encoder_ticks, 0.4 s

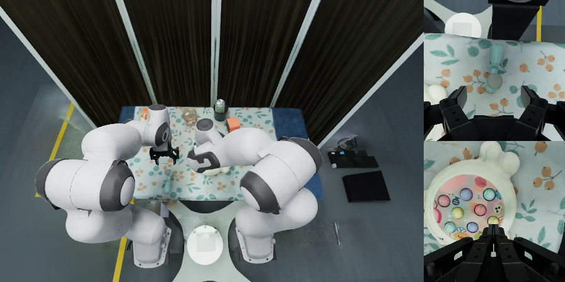R joints 11 -4 23 -155 3 151 76, 336 -24 122, 0 0 -100, -100 0 0, 1. L joints -22 -9 10 -153 -1 123 122, 308 179 148, -35 3 -93, -2 100 4, 73. Camera -140 -29 1191, 48 -2 -88, -4 -100 1
2177,1998,2313,284,2088,3764,2918,1,1801,1941,2166,307,2042,3448,3435,73

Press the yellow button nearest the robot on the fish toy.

2171,2004,2318,287,2084,3766,2921,0,1790,1987,2169,319,2029,3468,3525,73
